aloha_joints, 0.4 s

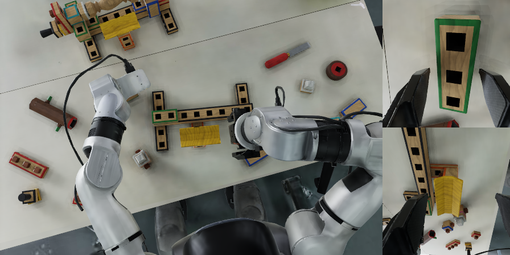R joints -130 -65 91 -28 -91 -70 -31, 219 -75 167, 7 20 -98, -99 10 -5, 64. L joints -94 35 -106 49 -38 33 -54, 397 167 37, 20 6 -98, -94 -26 -21, 49. Camera 146 32 834, 16 -4 -99, -22 -98 0
[-1.647, 0.611, -1.855, 0.862, -0.668, 0.568, -0.934, 0.60, -2.265, -1.138, 1.582, -0.481, -1.597, -1.219, -0.548, 0.78]

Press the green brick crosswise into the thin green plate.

[-1.640, 0.609, -1.849, 0.859, -0.668, 0.570, -0.913, 0.00, -2.265, -1.138, 1.582, -0.481, -1.597, -1.219, -0.548, 0.77]
